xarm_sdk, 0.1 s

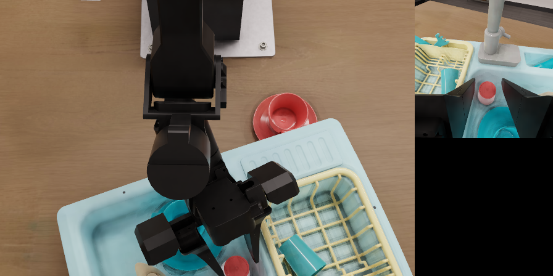R 444 46 130, 71 33 -62, 43 -90 0, 40. Camera 539 11 787, -36 1 -93, 2 100 0
arm.set_servo_cartesian([444.4, 46.4, 129.6, 179.7, -51.3, 25.6])
arm.set_gripper_position(393)

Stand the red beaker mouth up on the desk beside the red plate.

arm.set_servo_cartesian([445.0, 46.7, 115.0, 179.7, -49.5, 25.0])
arm.set_gripper_position(403)
